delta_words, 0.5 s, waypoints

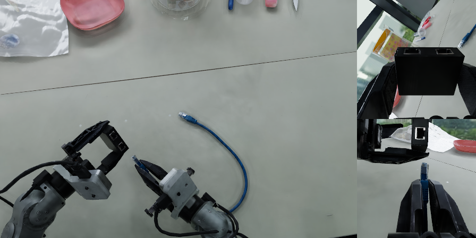R -61 683 227, -75 3 66, 66 0 75, 7. L -111 640 266, 67 3 74, 41 82 -40, 56. Camera 758, 1 90 43, 100 -1 0

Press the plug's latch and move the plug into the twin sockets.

R left 5 down 10 near 3 tipnear 3 ccw 3 tipleft 5 close 7 L right 5 down 8 near 7 tipaway 23 ccw 1 tipleft 35 close 12
